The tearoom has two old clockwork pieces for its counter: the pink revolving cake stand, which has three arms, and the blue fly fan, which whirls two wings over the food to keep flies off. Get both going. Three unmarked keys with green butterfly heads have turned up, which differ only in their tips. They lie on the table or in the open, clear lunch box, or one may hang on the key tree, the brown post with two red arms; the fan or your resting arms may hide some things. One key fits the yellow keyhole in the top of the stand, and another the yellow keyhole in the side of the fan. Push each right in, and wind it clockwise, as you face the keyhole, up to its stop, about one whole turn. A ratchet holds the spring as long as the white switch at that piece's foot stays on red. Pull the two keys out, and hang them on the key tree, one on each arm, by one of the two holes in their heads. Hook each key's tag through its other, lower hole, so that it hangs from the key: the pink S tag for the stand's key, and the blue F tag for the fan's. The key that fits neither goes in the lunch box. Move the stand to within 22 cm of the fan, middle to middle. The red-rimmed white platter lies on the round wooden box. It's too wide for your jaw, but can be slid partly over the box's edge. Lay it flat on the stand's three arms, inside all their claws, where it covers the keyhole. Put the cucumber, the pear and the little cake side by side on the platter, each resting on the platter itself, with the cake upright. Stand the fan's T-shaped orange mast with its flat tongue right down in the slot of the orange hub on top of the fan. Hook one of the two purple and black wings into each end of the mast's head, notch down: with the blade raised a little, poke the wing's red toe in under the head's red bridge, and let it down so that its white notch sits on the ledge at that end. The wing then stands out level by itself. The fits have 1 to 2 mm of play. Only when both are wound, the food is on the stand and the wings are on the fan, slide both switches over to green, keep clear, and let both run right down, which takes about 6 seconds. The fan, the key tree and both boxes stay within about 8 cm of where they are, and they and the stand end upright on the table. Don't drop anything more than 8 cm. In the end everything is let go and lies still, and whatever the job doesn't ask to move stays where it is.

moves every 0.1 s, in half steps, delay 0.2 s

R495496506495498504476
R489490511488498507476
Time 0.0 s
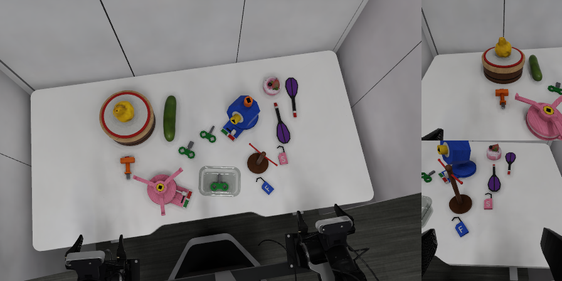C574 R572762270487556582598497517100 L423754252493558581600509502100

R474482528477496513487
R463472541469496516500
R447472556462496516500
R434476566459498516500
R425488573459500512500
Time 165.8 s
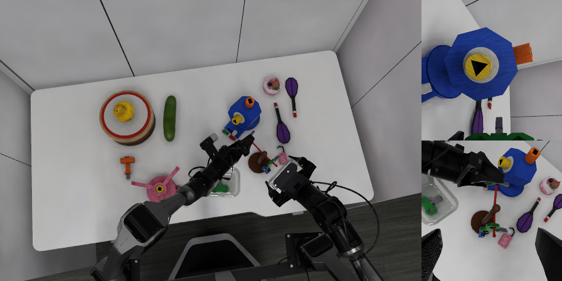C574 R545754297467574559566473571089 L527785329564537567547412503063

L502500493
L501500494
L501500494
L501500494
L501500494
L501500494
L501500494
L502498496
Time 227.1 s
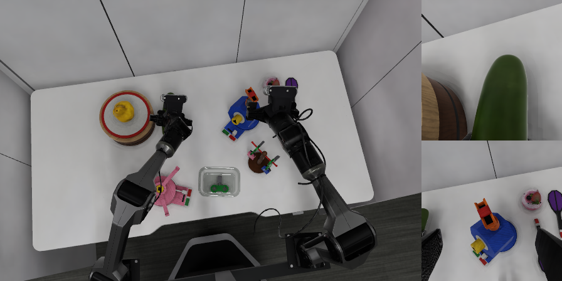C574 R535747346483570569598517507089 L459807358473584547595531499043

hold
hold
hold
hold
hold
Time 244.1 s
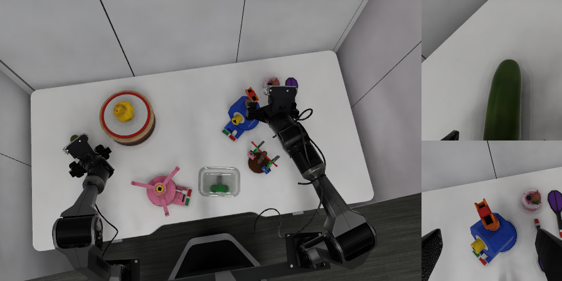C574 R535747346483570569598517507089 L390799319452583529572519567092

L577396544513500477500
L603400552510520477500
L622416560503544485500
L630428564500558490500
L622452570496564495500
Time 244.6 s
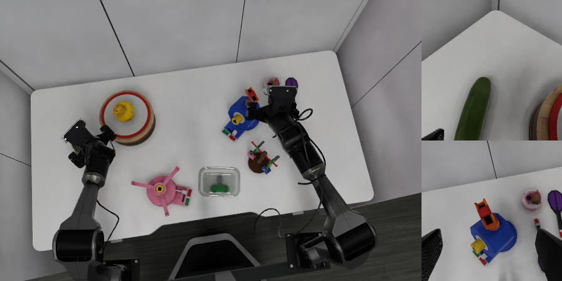C574 R535747346483570569598517507089 L404779329463586536573503568099

L611470576494562499500
L580500575493548500500
L554520570493534500500
L526528553494518499500
L509528541494508499500
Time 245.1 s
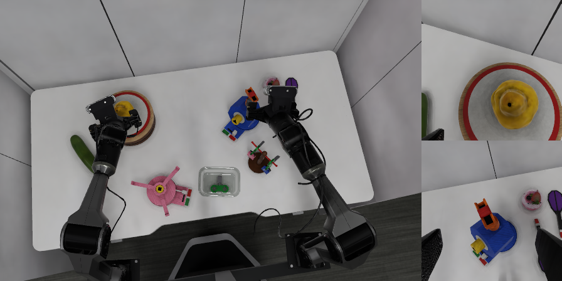C574 R535747346483570569598517507089 L425772344481587545593502535099

L500520523
L497514512
L496510505
L496508505
L496508505
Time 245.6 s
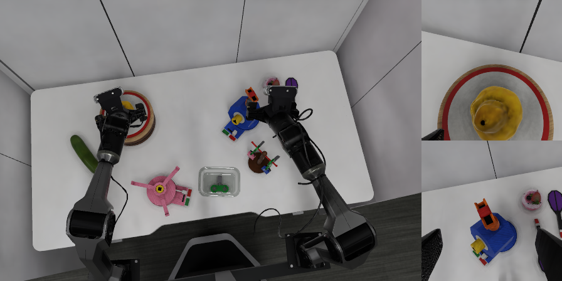C574 R535747346483570569598517507089 L427774348483588544595502532099

L494508505
L494508505
L495508504
L496508505
L496508505
L495508504
L495510504
L495510504
L495510504
L495510504
L491526515
L490540523
L487552533
L486556541
L489546539
L490536533
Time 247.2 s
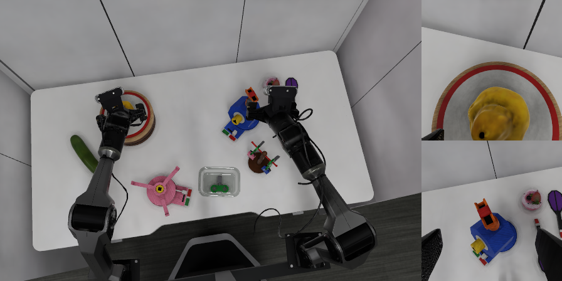C574 R535747346483570569598517507089 L425783351483589542595503532099

L492526526
L494518525
L496510518
L497502512
L497498510
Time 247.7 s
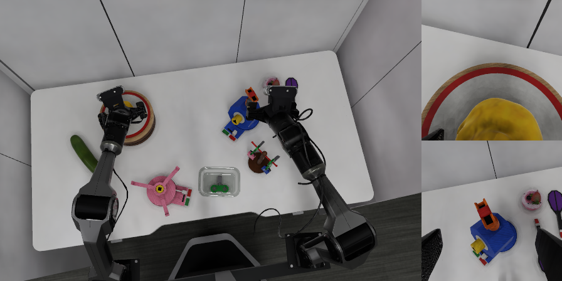C574 R535747346483570569598517507089 L424790355483589542595503532099

L497496510
L497496510
L498498507
L498498507
L498498507
L498498507
L498498507
L498498507
L498498507
L498498504
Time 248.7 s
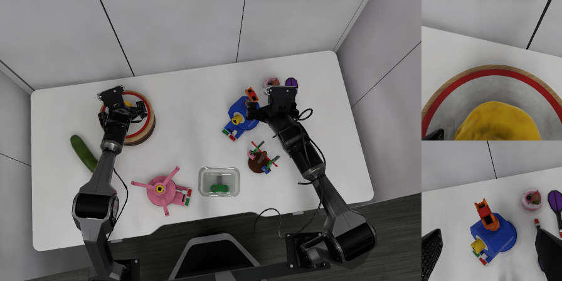C574 R535747346483570569598517507089 L424789356483589542595502532099

hold
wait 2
L500500500500500500491
L500500500500500500491
L500500500500500500482
L500500500500500500482
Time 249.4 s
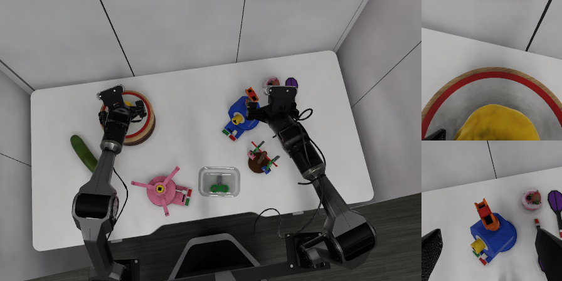C574 R535747346483570569598517507089 L424789356484589543595502532088

L500500500500500500482
L500500500500500500482
L500500500500500500486
L500500500500500500490
L500500500500500500491
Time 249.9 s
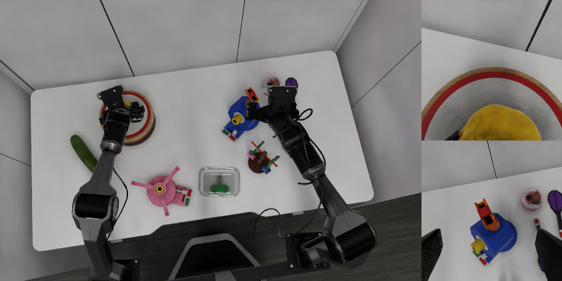C574 R535747346483570569598517507089 L424789356484589543595502532065

L500500500500500500492
L500500500500500500492
L500494500
L500488500
L499482498
L499480498
L499478496
L499474496
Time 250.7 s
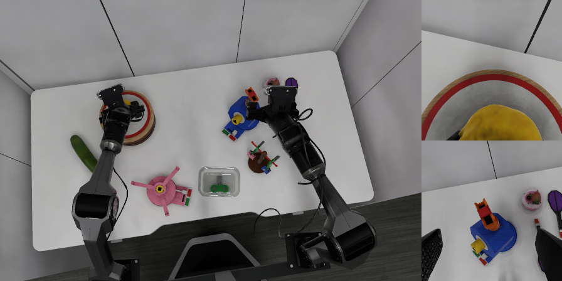C574 R535747346483570569598517507089 L424788357483589543595502532065

L501472494
L501470494
L501470494
L502470496
L501472494
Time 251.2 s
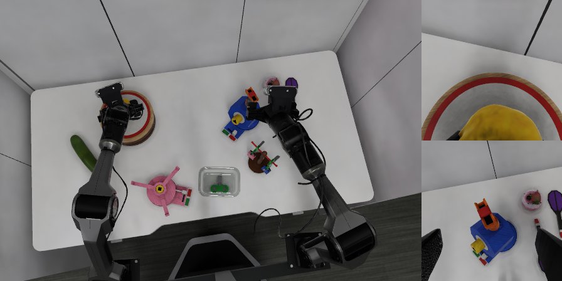C574 R535747346483570569598517507089 L424785357483589543595503532065

L501472494
L501478494
L502484496
L502486496
L502488496
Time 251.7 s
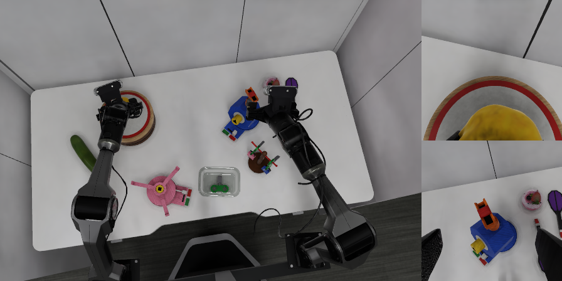C574 R535747346483570569598517507089 L424782357483589543595503532065

L502496496
L502502496
L502508496
L502506496
L502504496
L502502496
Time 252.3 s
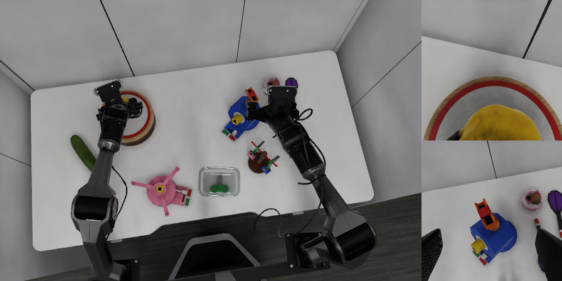C574 R535747346483570569598517507089 L424783357483589543595503531065

L502502496
L502502496
hold
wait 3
L500496500
L500496500
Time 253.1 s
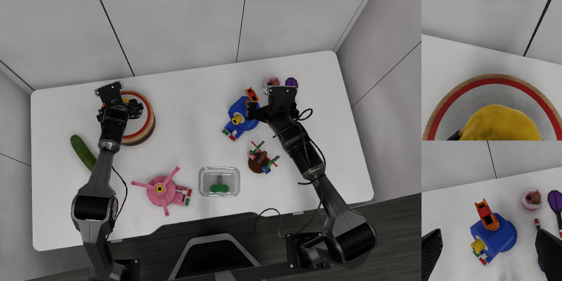C574 R535747346483570569598517507089 L424784356483589543595503532064

L500496500
L500496500
L500496500
L500496500
hold
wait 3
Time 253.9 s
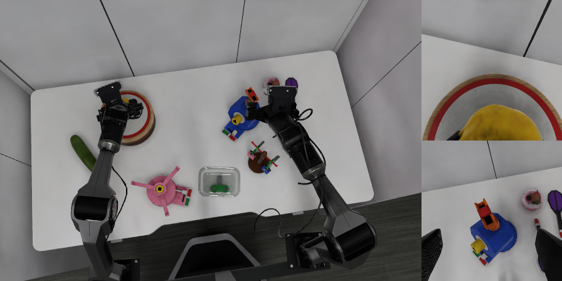C574 R535747346483570569598517507089 L424783356483589543595502532064

L497488490504496505490
L493476480506494508490
L480468457507490515490
L473464442506492521490
L475470444506494521490
L475482438502494516490
L475494431500494513490
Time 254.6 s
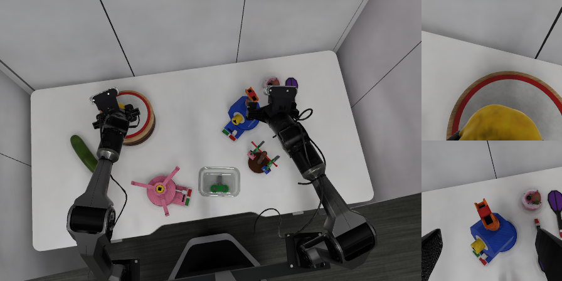C574 R535747346483570569598517507089 L420777347474586544592508538064

L476502423499494511490
L479512420498492507490
L482520421498492504490
L485524421497492502490
L491538426499492498490
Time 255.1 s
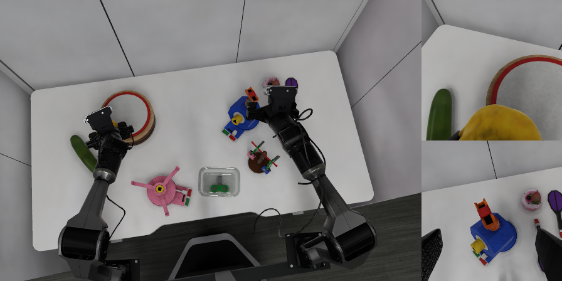C574 R535747346483570569598517507089 L415778331467585542589513544064

L496548432499492496490
L501552442500492493490
L508564461501496492490
L514570479503500490490
L514554492502502493490
